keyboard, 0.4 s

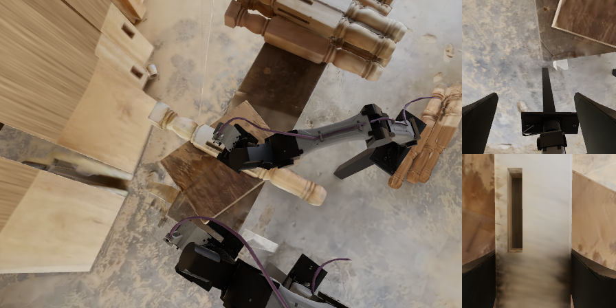R 3 1100 246, -64 68 36, 47 -2 88, 67. L -44 918 -52, -39 88 29, 60 0 80, 87. Camera 1239, 0 98 21, 100 0 0

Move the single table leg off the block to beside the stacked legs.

R> d4 r26 s2 x41
